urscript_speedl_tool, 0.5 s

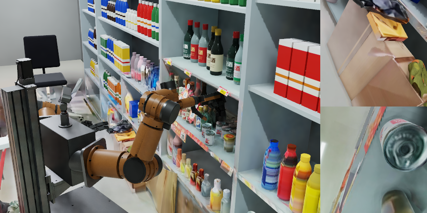R 289 762 1915, 21 98 -7, -98 20 -6, 73, tips -96 -70 152, -119 -144 156, -94 -163 152, -37 -90 42, -19 -109 35. L -472 1172 2530, 58 60 55, 45 -80 40, 151, tips -94 46 167, -183 208 115, -160 232 111, -37 91 43, -19 109 35. Base. Head -30 19. Camera 893, 0 34 94, 100 0 0

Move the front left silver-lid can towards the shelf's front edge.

speedl(in_tool([-0.031, 0.046, 0.037, -0.10, -0.08, 0.38]), a=5) # right
rq_move(133) # right
set_thumb([0.000, 0.000, 0.000]) # right
set_index([0.000, 0.000, 0.000]) # right
set_middle([0.000, 0.000, 0.000]) # right
set_ring([0.000, 0.000, 0.000]) # right
set_little([0.000, 0.000, 0.000]) # right
speedl(in_tool([0.000, 0.000, 0.000, 0.00, 0.00, 0.00]), a=5) # left
rq_move(0) # left
set_thumb([0.000, 0.000, 0.000]) # left
set_index([0.000, 0.000, 0.000]) # left
set_middle([0.000, 0.000, 0.000]) # left
set_ring([0.000, 0.000, 0.000]) # left
set_little([0.000, 0.000, 0.000]) # left
set_base([0.000, 0.000, 0.000])
set_head([0.00, 0.00])
